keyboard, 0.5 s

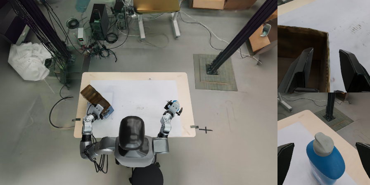R 286 988 293, 58 40 71, 78 -1 -63, 81. L -219 1022 270, 58 54 61, 74 -2 -68, 36. Camera 1191, 1 93 37, 100 -2 0

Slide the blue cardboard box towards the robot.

R> a4 r8 s4 L> d1 f6 w1 x1
